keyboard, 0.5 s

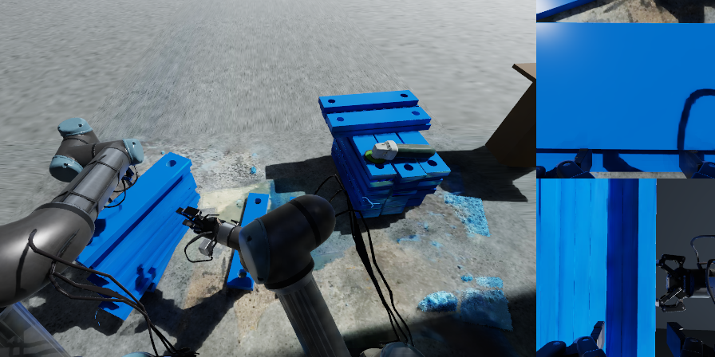R -328 752 525, -90 5 43, -5 -100 2, 66. L -571 728 611, 0 100 0, -45 0 -89, 87. Camera 1117, -2 73 68, 100 2 0

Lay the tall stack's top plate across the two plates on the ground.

R> a73 r4 w31 x1
